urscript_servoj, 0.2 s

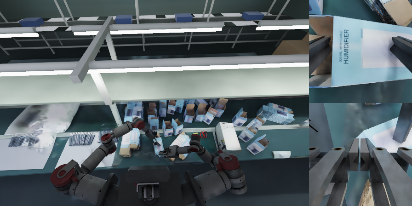R joints 129 -73 -109 -117 55 100 -7, 258 -75 112, 18 61 -77, 96 -28 0, 2. L joints 12 102 -16 -33 -98 65 26, 381 -68 68, -17 -53 -83, -95 -13 28, 82. Camera -96 -27 1210, 65 -1 -76, -3 -100 -1
servoj([2.2536, -1.2727, -1.9108, -2.0467, 0.9661, 1.7470, -0.1238]) # right
rq_move(248) # right
servoj([0.2140, 1.7777, -0.2733, -0.5709, -1.7158, 1.1299, 0.4586]) # left
rq_move(1) # left

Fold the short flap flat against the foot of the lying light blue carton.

servoj([2.1617, -1.2413, -1.9258, -2.0860, 0.9327, 1.6521, -0.1235]) # right
rq_move(253) # right
